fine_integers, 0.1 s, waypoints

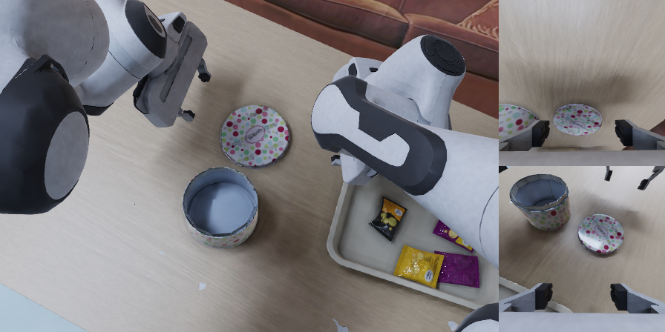R 614 20 106, -8 33 -94, 88 47 9, 67. L 596 296 86, 11 -52 -85, 99 15 4, 78. Camera 173 -25 873, 38 19 -90, 44 -90 0
61363,2042,10554,-14533,-24845,-3651,6726,59605,29582,8568,17425,20041,-4632,7800

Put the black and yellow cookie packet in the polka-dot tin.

58851,-1390,11178,-11842,-26841,-2523,6828,58677,29251,9491,17620,20283,-4941,7749
